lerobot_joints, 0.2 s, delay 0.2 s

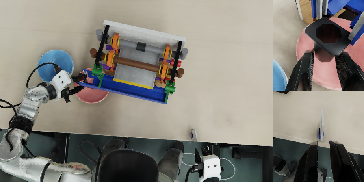R joints 56 -14 -26 -50 22 17 37, 133 -208 62, 83 25 -50, 29 -96 0, 16. L joints -27 85 -40 14 -64 -6 -47, 309 220 80, 54 -67 -50, -78 -63 0, 28. Camera 77 -5 940, 26 3 -97, 13 -99 0
{"right_j1.pos": 56.0, "right_j2.pos": -14.5, "right_j3.pos": -25.9, "right_j4.pos": -49.6, "right_j5.pos": 21.8, "right_j6.pos": 16.6, "right_j7.pos": 37.4, "right_grip.pos": 19, "left_j1.pos": -26.5, "left_j2.pos": 84.6, "left_j3.pos": -40.4, "left_j4.pos": 14.3, "left_j5.pos": -64.5, "left_j6.pos": -5.6, "left_j7.pos": -46.6, "left_grip.pos": 34}

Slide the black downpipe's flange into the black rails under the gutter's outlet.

{"right_j1.pos": 56.0, "right_j2.pos": -14.5, "right_j3.pos": -25.9, "right_j4.pos": -49.6, "right_j5.pos": 21.8, "right_j6.pos": 16.6, "right_j7.pos": 37.4, "right_grip.pos": 19, "left_j1.pos": -26.0, "left_j2.pos": 85.3, "left_j3.pos": -40.3, "left_j4.pos": 11.1, "left_j5.pos": -65.4, "left_j6.pos": -4.7, "left_j7.pos": -44.4, "left_grip.pos": 17}
